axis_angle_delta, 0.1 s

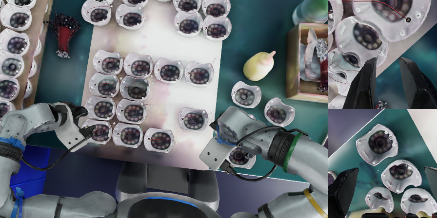R 188 -143 106, -17 -24 -95, 55 78 -30, 81. L 211 253 70, 17 -23 -96, -56 77 -29, 26. Camera 146 26 853, 14 2 -99, 13 -99 0

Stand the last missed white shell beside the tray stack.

right position: 0.0 0.0 0.0; rotation: -0.28 0.45 0.85 0.1; gripper: 8.2
left position: 0.2 -0.4 -1.1; rotation: -0.39 0.84 -0.38 0.7; gripper: 1.8
